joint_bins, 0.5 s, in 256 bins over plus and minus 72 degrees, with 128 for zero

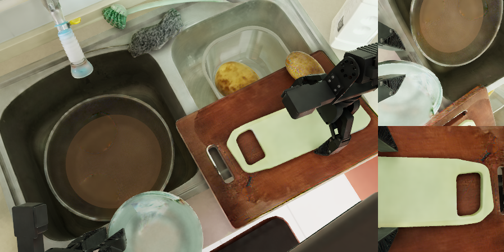R joints -8 -76 39 -132 -7 47 54, 279 -268 223, -6 24 -97, 99 -7 -8, 108. L joints 21 56 2 -132 77 64 3, 256 169 245, 19 -58 -79, -48 -76 44, 41. Camera 163 53 1015, 27 -14 -95, -45 -89 0

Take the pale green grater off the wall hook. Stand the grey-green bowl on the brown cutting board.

125 131 129 131 129 128 134 254 128 128 128 128 128 128 128 95
